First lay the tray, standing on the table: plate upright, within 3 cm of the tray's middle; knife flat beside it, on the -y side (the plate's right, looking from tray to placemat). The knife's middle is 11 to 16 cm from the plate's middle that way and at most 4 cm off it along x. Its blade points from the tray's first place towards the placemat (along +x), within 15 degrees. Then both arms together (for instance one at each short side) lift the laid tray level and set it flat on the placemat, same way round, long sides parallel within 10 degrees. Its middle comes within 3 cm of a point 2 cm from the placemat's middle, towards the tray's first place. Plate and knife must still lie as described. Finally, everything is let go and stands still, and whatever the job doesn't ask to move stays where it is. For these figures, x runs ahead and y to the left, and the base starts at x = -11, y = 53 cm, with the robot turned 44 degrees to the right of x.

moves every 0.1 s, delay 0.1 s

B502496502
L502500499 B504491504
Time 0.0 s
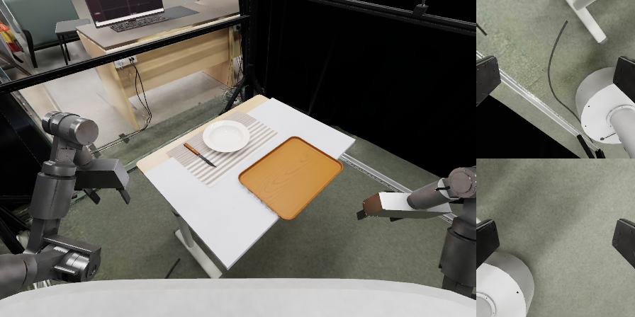C547 R606665337501596529600501495094e620650270 L393665352500600499600500500094e386637297 E500547

L502499499 B506487506
B508484507
B509483508
B509483509
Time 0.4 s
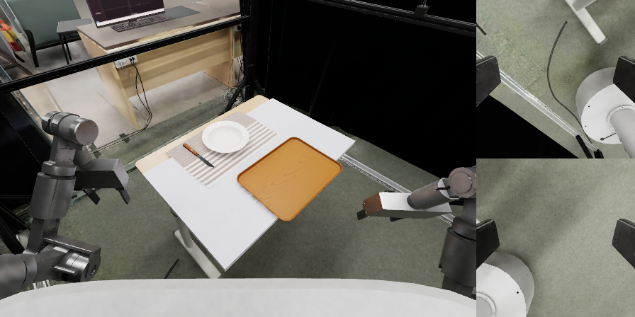C547 R604663343501596529600501495094e617649276 L390664359500600499600500500094e383635304 E500547

B509483509
B509483509
B509483509
B509483509
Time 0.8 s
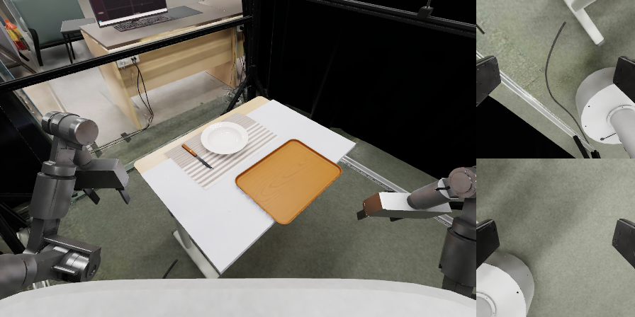C547 R609664338501596529600501495094e623649271 L396664354500600499600500500094e389636299 E500547

B508482509
B508482509
B508482509
B509483509
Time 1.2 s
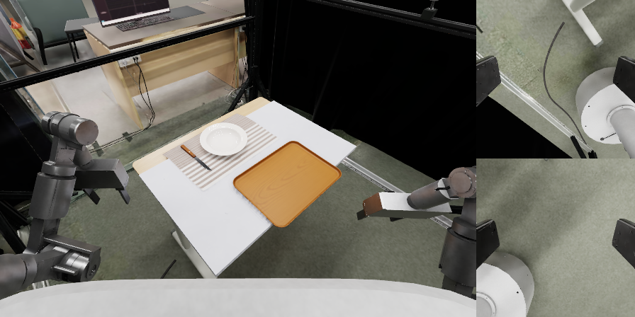C546 R610667340500596529600501496094e624652274 L396667353500600499600500502094e390639297 E500547

B509483509
B509483509
B508483509
B508483508
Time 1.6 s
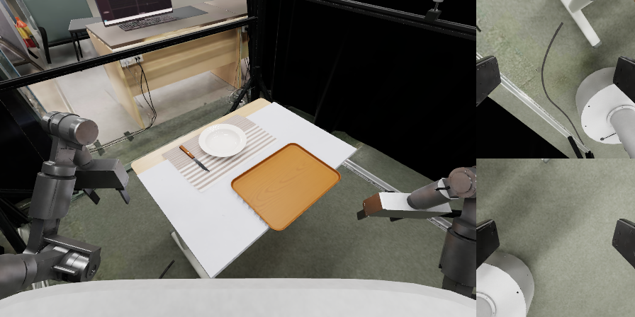C547 R608665338501596529600501494094e621650271 L395665356500600499600500499094e387637301 E500547

B508483509
B509483509
B509483509
B509483509
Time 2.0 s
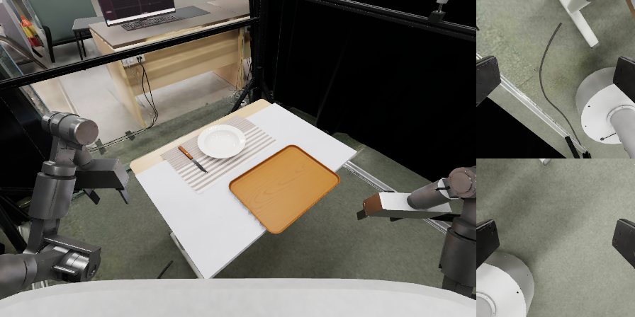C547 R607663339501596529600501495094e620648272 L393663355500600499600500500094e386635299 E500547

B509483509
B508483509
B508483509
B508483509
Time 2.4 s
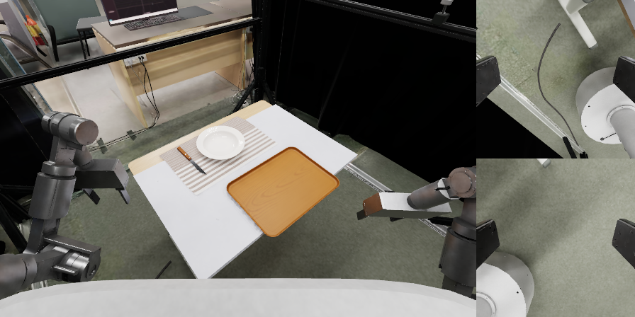C547 R609664341501596529600501496094e623650274 L395665354500600499600500501094e388637299 E500547

B509483509
B509482509
B509482509
B509482509
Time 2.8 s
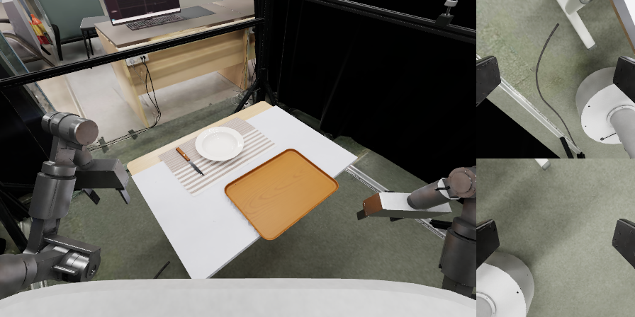C547 R609665340501596529600501495094e622650273 L395665356500600499600500500094e388637300 E500547

B508483509
B508483508
B508483508
B508483509
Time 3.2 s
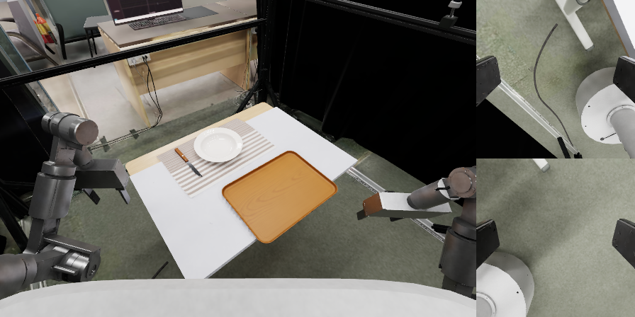C547 R607666336501596529600501494094e620651269 L393666353500600499600500500094e386638298 E500547

B509483509
B509483509
B509483509
B509483509
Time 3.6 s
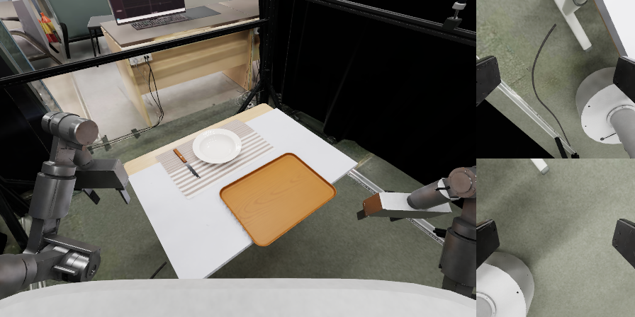C547 R606667337500596529600501496094e620652270 L392667349500600499600500502094e386639294 E500547

B508482509
B508482509
B508482509
B508483509
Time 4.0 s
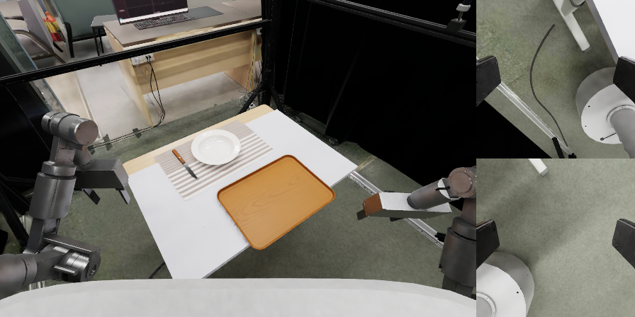C548 R611667337501596529600501495094e624652270 L397668353500600499600500500094e390639298 E500547

B509483509
B509483509
B509483509
B508483509
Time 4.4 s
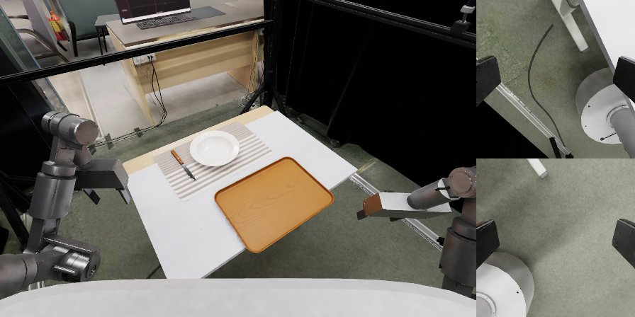C547 R610665339501596529600501496094e624650272 L396666352500600499600500501094e389637297 E500547

B508483509
B508483509
B508483508
B509482508
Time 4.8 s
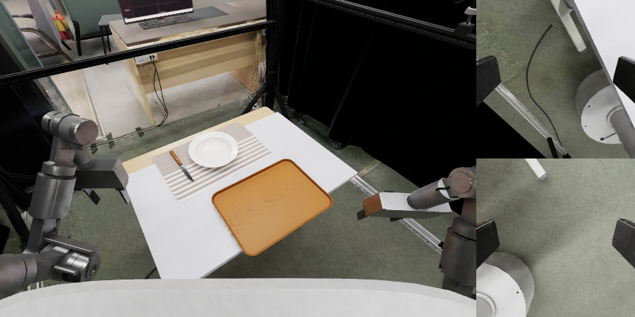C547 R610664338501596529600501496094e624650271 L396665352500600499600500501094e390637297 E500547

B509482509
B509482509
B509483509
B508483509
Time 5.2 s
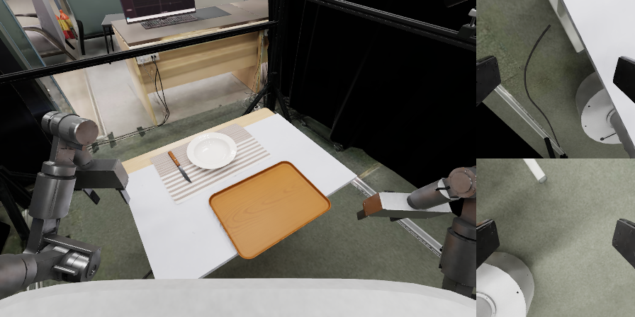C546 R609667338501596529600501495094e623652271 L395667353500600499600500501094e389639297 E500547

B508483509
B508483509
B508483509
B508483509
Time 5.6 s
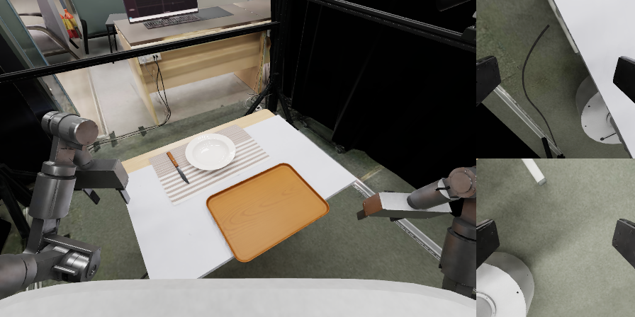C547 R609661338501596529600501495094e623647271 L396662353500600499600500501094e389634298 E500547

B508483509
B509483509
B509482509
B509482509
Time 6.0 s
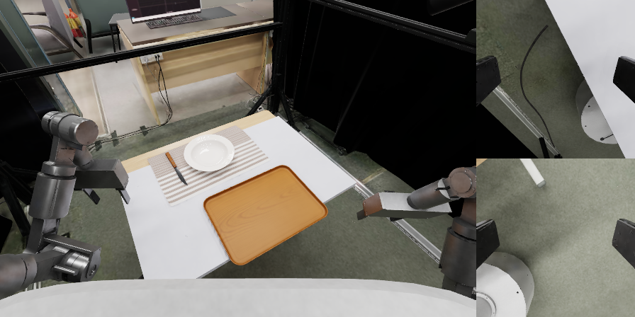C547 R607664339501596529600501495094e621649272 L394664355500600499600500500094e387636300 E500547

B508482509
B508483509
B508483509
B508483509
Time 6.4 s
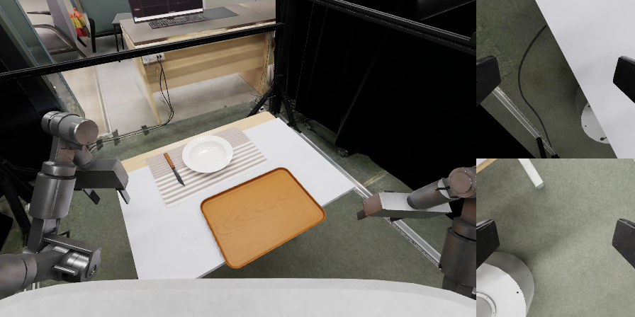C547 R606664341501596529600501495094e619649274 L392665357500600499600500500094e385636301 E500547

B508483509
B508483509
B509483509
B509483509
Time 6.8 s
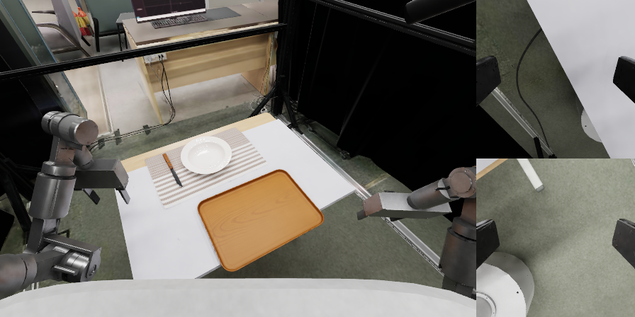C547 R610666337501596529600501496094e624651270 L396666350500600499600500501094e390638295 E500547

B509482508
B508482509
B508482509
B508483509
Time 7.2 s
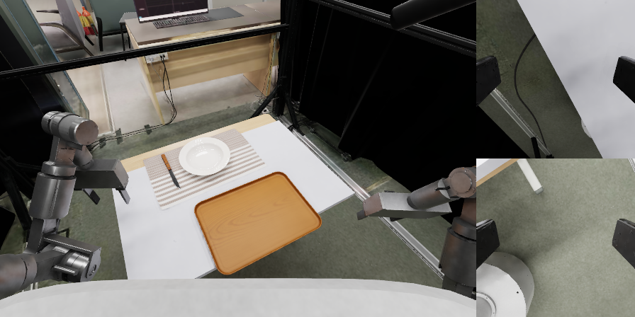C547 R613668337501596529600501495094e626653270 L399668351500600499600500501094e392640296 E500547

B508483509
B508483509
B508483509
B508482509
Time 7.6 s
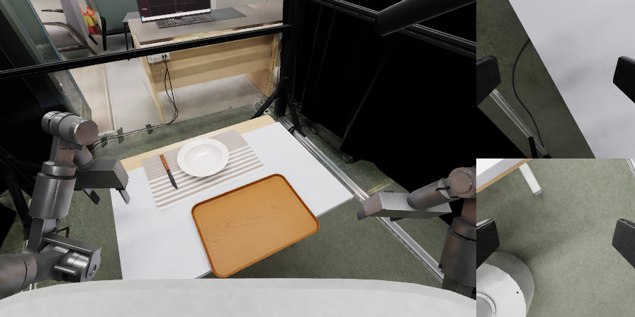C547 R612662338501596529600501495094e626647271 L398662352500600499600500501094e392634297 E500547

B509482509
B509482509
B509483508
B508483509
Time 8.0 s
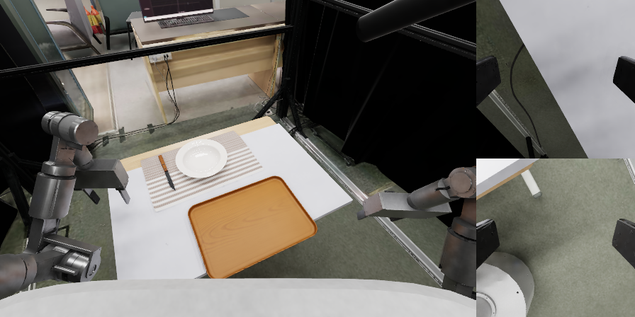C546 R608665340501596529600501495094e621650272 L394665355500600499600500500094e388637300 E500547

B508483509
B508483509
B508483509
B508483509
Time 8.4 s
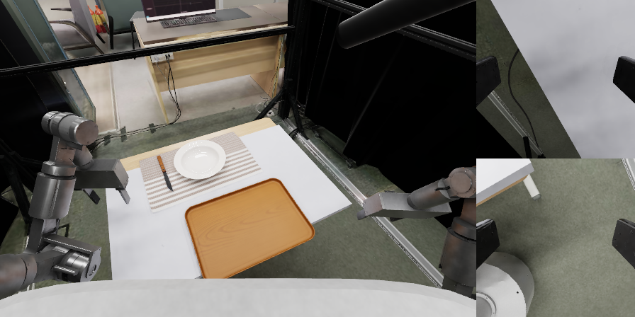C548 R607665334501596529600501494094e621651267 L394666351500600499600500500094e387638296 E500547

B508482509
B508482509
B508482509
B508483509
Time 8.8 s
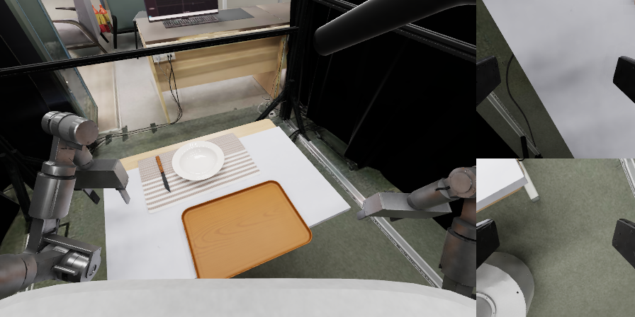C547 R614666342501596529600501495094e628651275 L401666357500600499600500500094e394638302 E500547

B508483509
B506487506
B504492504
B502495502
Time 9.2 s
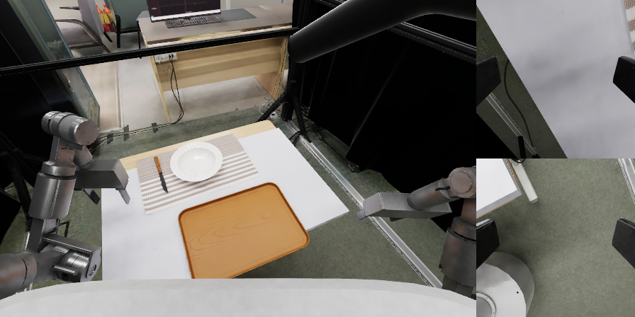C546 R606662340501596529600501494094e618647272 L392662357500600499600500499094e385634302 E500547

hold
hold
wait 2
R494499503500501502495 L501500503500499500495
R487498506500501503495 L502500505501499500495
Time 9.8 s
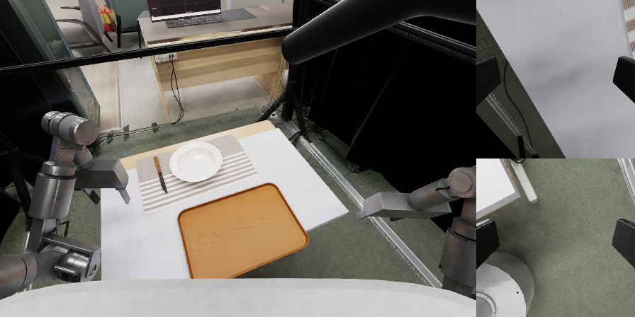C546 R605662339501596529600501494092e617647273 L392662357500600499600500499093e385634302 E500547

R474497511500502506491 L505499511502498500491
R464496515501503508491 L507498516503496501491
R454495519501504510491 L509497520503495501491
R447495522500505512491 L510497522503494501491
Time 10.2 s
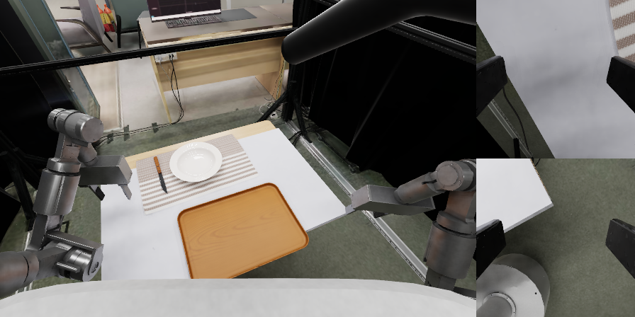C546 R593661344493595529599511489081e608647276 L394662362499600501600501504081e386633304 E500547

R446494523501505513491e466497513 L510496523504494501491
R445494523501504513491e466496509 L510497523504495501491
R446494522501504513491 L510497523504495501491
R446494523501505513491 L510497523504495500491
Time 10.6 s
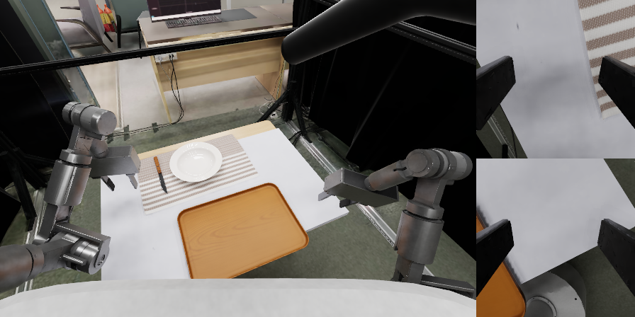C546 R570659354477592532594530482067e593646282 L398661372497600507599502513067e390630308 E500547

R446494523500505512491 L510497523504494500491
R444494522500504512491 L511497523504494501491
R446494522501504513491 L511497523504495501491
R445494522501505513491 L510497523504495501491
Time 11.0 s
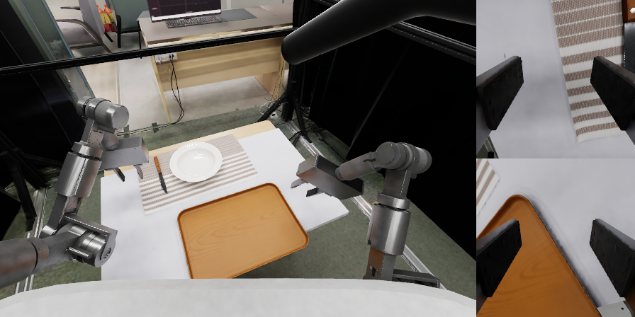C546 R547657365463586535585547475054e577644283 L403660382496599512598501521054e395626312 E500547

R446494522500505512491 L510496523504494501491
R446493522501504513491e480494500 L510496523504494501491
R446493522501505513491e486496499 L510497523504495501491e502489510
R447494522501505512491 L510497523504495501492e501488510
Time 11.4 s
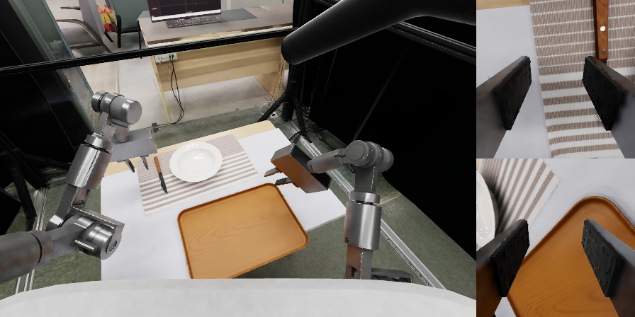C546 R523654375450577539572563469041e565641283 L408659392493598518595501530040e399622315 E500547

R448494524501505512493 L510497523503495501495
R446494523500505513500 L510496524503494501500
R453494520501504511500e496496504 L510496521504495500500
R459495516501503509500e504499506 L508497517503496500500
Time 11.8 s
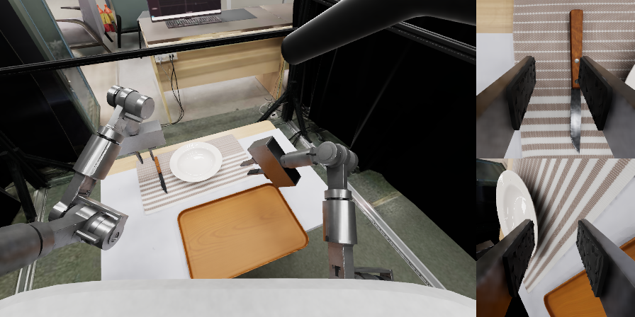C546 R501652385440566544557575465033e556638282 L412658402490597522593501538034e401617319 E500547

R472497511500502506500 L505498512502497501500e498492506
R483498508500502504500 L504499508e494494505
R491499503e507501503 L501499504
R498499500e510503504
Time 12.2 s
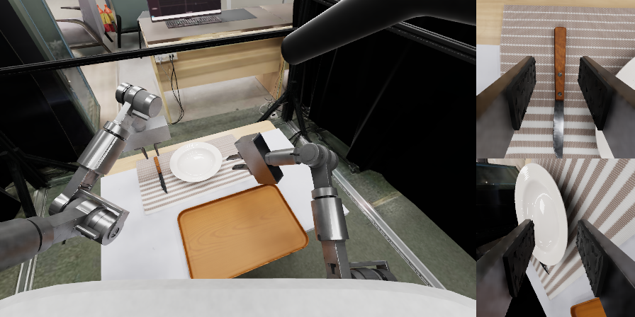C546 R490651390436561547549580464033e556637284 L414657407489596524591500541034e401614321 E500547

hold
hold
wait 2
R497503500 L501503499
R495506500 L501505499
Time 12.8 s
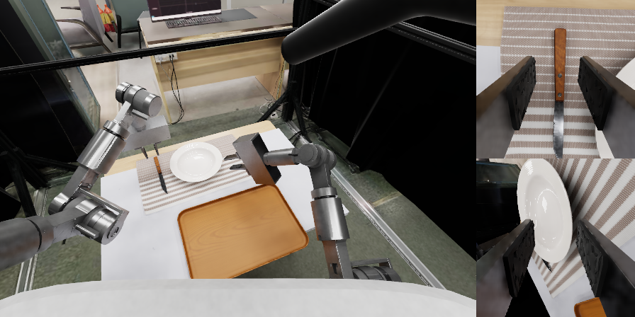C546 R489650389435560547548580464033e558637284 L414657407489596524591500541034e401614321 E500547

R490512499e510504501 L502509499
R486517499e512505501 L503513498
R482521499 L502516497e492509494
R481523500 L502518498501501499500e491509494
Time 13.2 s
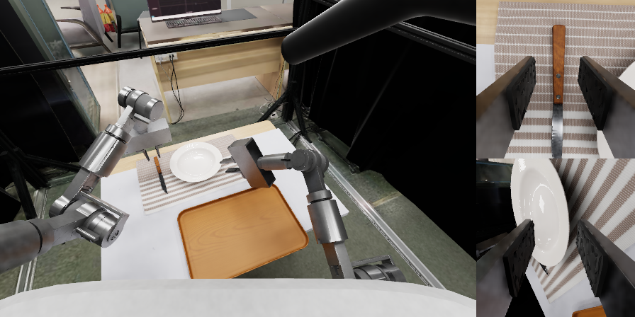C546 R485656390436560547548580464033e560639284 L415661407489596525591500541034e401616320 E500547

R481521500 L501518498
R483517501e506500505 L500517498
R486511504e509499510 L500514499
R488509505 L500512500
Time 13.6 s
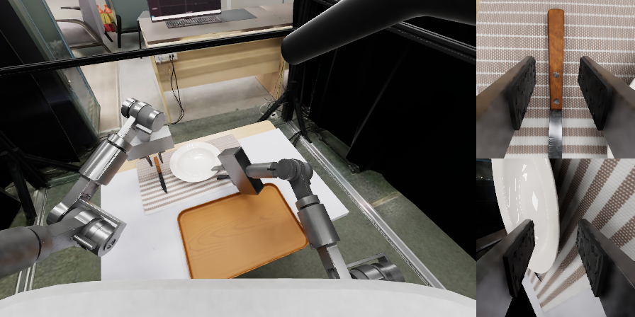C546 R476665389435560547548580464033e559639284 L416668406490596525592499540034e399619318 E500547

R489506507 L500509500
R489505507 L500507500e494499501
R490504507e505495512 L500506500e493499501
R492503506e508496512 L499505500
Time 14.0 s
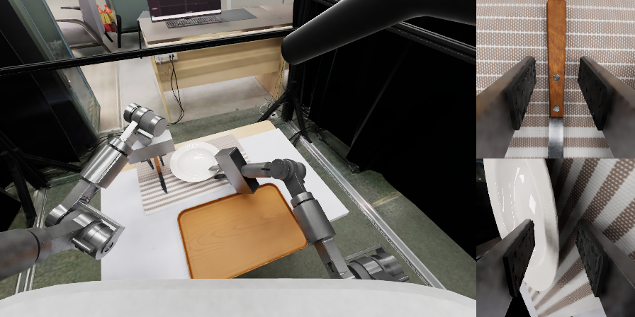C546 R472668393436561547548580463033e560637287 L416672406490596526592499540034e398621317 E500547

R496502505 L500503500
R498500503 L500502500
hold
hold
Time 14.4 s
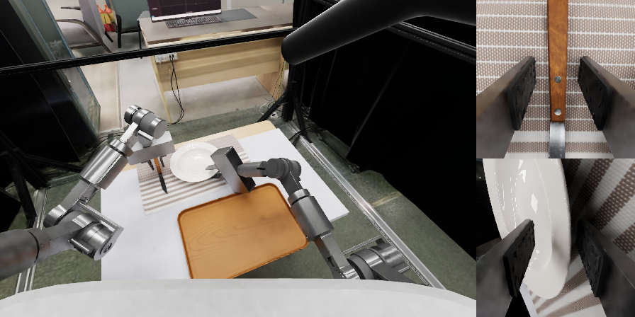C546 R470669394436560547548580464033e561635290 L416673406490596526592499540034e397621317 E500547

hold
hold
R499500500500499501467
R500500500500499501467
R501500500500500500487
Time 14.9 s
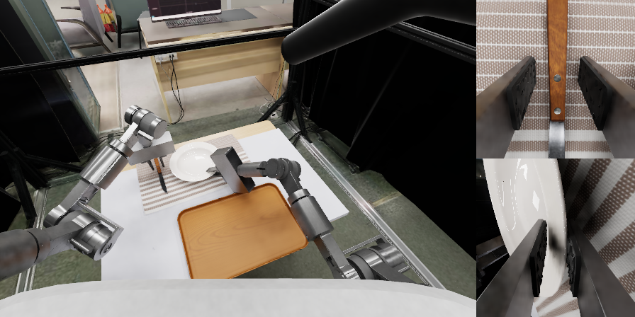C546 R469668394435560547548580464012e561635290 L416673406490596526592499540034e397621317 E500547

R500500500500500500491
R500501500500500500491
R500500500500500500491
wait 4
R499498500 L500499500500500500495
R499496501 L500499500500500500495
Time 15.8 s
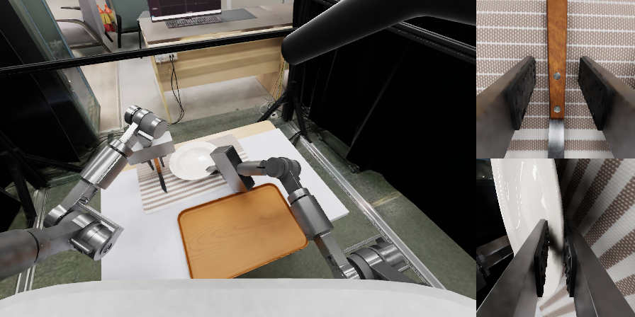C546 R469667395434559547547581465010e561635290 L416673406490596526592499540033e397621317 E500547

R499492501 L500500500500500500491
R498488501 L500500500500500500491
R499483499e508497510 L500500500500500500491
R502480497e512498510 L500500500500500500491
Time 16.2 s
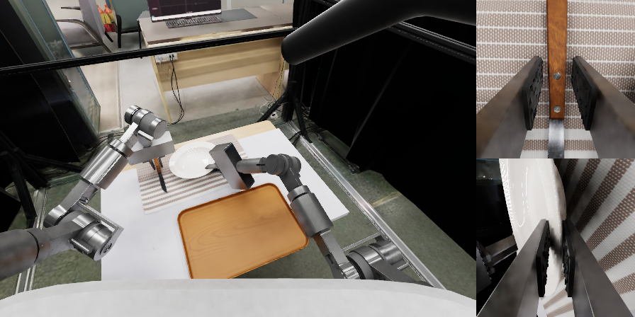C546 R469664395435559547547580464008e561634291 L416673406490596526592499540021e397621317 E500547

R506478492 L500499500500500500491
R508475488 L500500500500500500493
R513479484500499500493 L500500500500500500494
R516480480500498500493 L500500500500500500495e495497503
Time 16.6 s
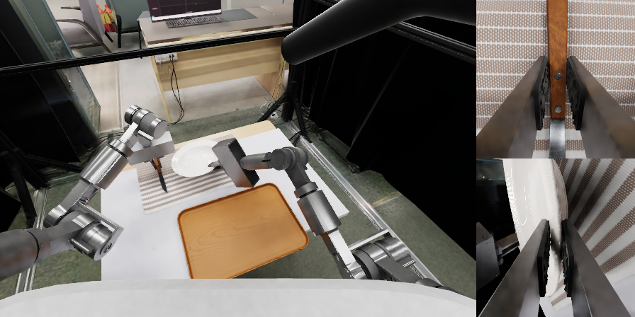C546 R473656390435561546549579464008e566636292 L416673406490596526592499540014e397621317 E500547

R519486475500495500493e524510498 L500498500500500500495e494496503
R521492472500493500493e529511497 L500496500500500500506
R525497469500492500493 L500492500
R526499466500491500493 L500487500
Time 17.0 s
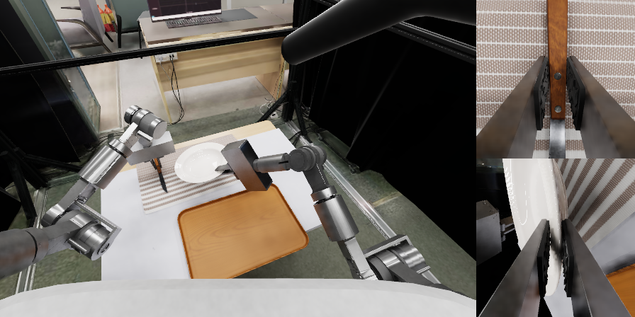C546 R480651381433561542551579467008e573639291 L416673406490596526592499540014e396620317 E500547

R526500466500491500493 L501482500
R526501467500491500493 L502478500
R526501466499491500493 L506478498500506500500
R526501466499491500493 L510478495500512500500
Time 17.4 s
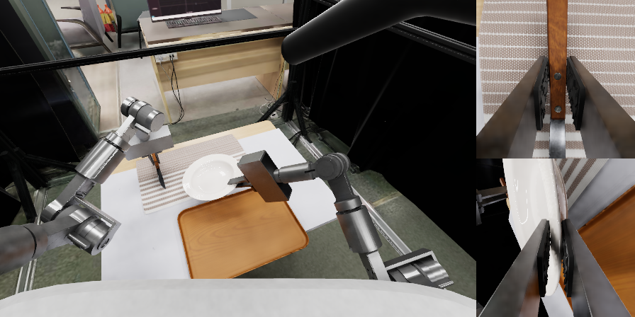C546 R492651364427561530556579475008e586645285 L416665406490596526592499538014e396618319 E500547

R526500466500490500493 L517480491500518500500
R527500466500490500493 L521481489500524501500
R525501467500491500493e518508483 L525482486500528501500
R524504470500493500493e515508482 L527483485500529500500
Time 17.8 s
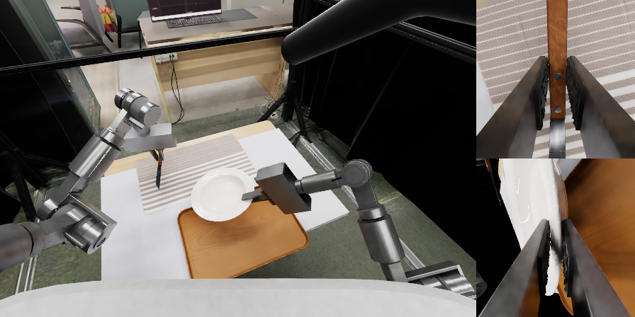C546 R503650349423561519559579484008e597648280 L424656402498596527600500508014e394617320 E500547

R520508472500495500493 L527484485499530500500
R518512476500496500493 L527483485500530501500
R514516481 L529485483501529501500
R512520484 L531488482501529501500
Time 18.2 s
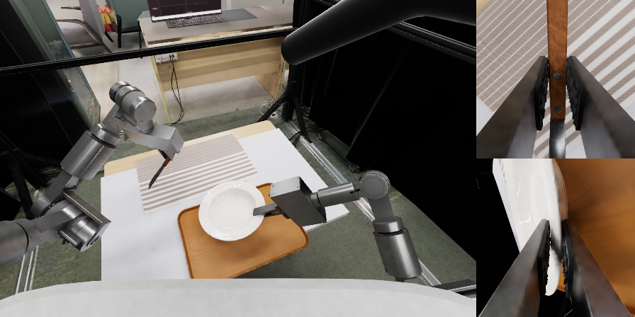C546 R511654338422561514560579489008e603651272 L436649395510596526593501463014e391614322 E500547

R510519487 L533492481503528503500
R508517490 L535495480504527504500
R506515493 L538497478504527504500
R504512496 L538497478505526503500
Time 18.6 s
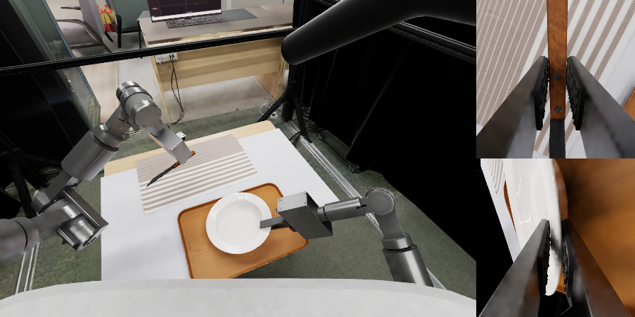C546 R515662333422561513560579488008e607653263 L450645387515596525569508428014e392613323 E500547

R503511498 L538498478505526503500
R503510499 L539499477505527504500
R502509499 L533499480504523504500
R503509500 L529499483503519503500
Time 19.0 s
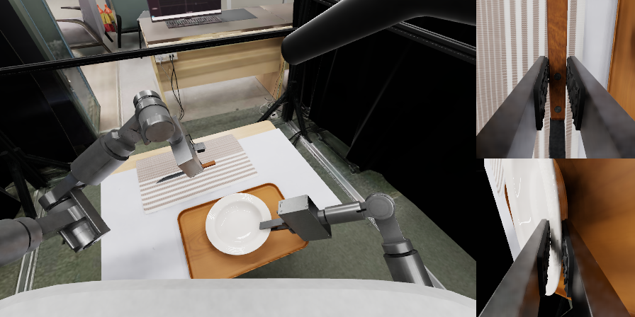C546 R515664333420559514558581490008e608654260 L466644378520595525535517408014e396612324 E500547

R502507500 L520499488502514502500e512502499
R501505499 L512500491502509501500e510504497
R501503499 L506500495501504501500
R501502499 L502501498
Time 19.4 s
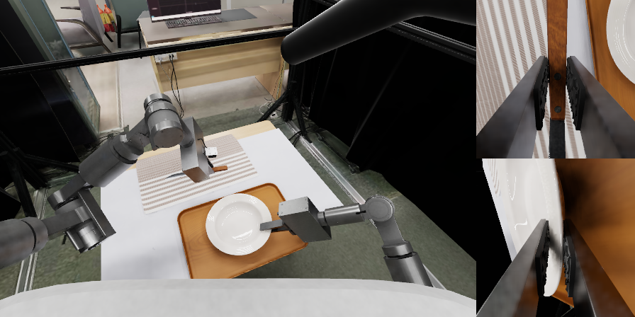C546 R515666333420558514557581489009e609654259 L475643374524594525518521404014e400612324 E500547

hold
L499501499
L499501498
L500501498
hold
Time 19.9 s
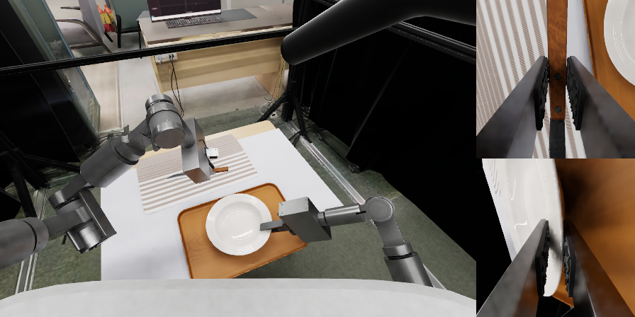C546 R516666333420558514557581489009e609654258 L475643373523594525517521404014e401612324 E500547

hold
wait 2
R501502500500500500520 L504501498500503499500
R501502500500500500520 L508502496501505499500
R500500500500500500508 L516503491502510499500
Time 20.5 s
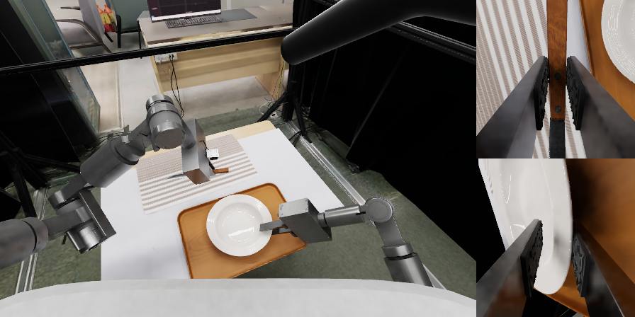C546 R516668332421560514559580489024e609654258 L476643372524594524514521403014e401612324 E500547

L523504487502515499500
R503498499 L529505484502518499500e512507495
R507496499 L533505482503521498500e515508493
R514493499 L536506481503522498500
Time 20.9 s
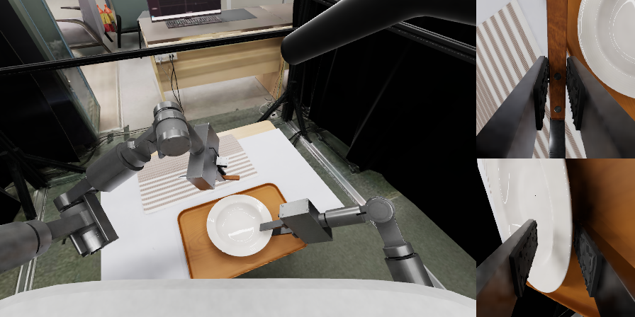C546 R517667332421560514559580489028e610654258 L486645367531593521490525404014e403614323 E500547

R520490498500499499500 L534507482502521498500
R530489502503498495500 L534506481502521498500
R538488507505497492500 L534505481503522498500e518503495
R546489516509495487500 L534505481503522498500e521504494
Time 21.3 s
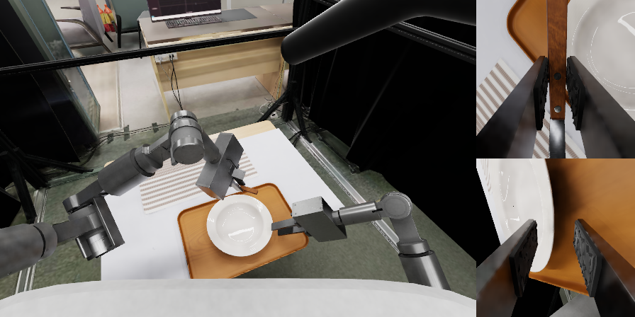C546 R525664331423562513561578491028e615653259 L499648360538591514464529411014e408614322 E500547

R552491521512494482500 L536505480503521498500
R556490526513493480500 L535506481503521498500
R558491527514492479500 L534506481503522498500
R558491528514492478500e524477526 L534505481502522498500
